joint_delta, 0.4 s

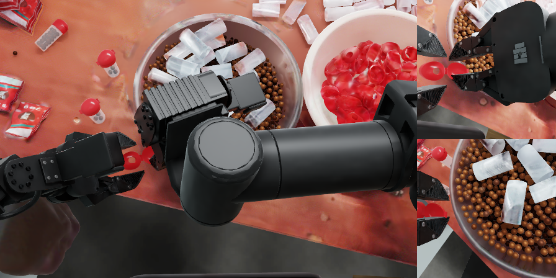R joints -59 -13 84 -116 -162 -72 -70, 326 112 135, 3 30 -95, -90 -40 -15, 25. L joints 3 66 -20 -153 19 64 -29, 310 149 152, 31 -46 -83, -94 -30 -19, 43. Camera 149 -2 864, 27 4 -96, 2 -100 -3

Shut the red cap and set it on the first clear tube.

R500500500500500500500494 L502500497501497494504487
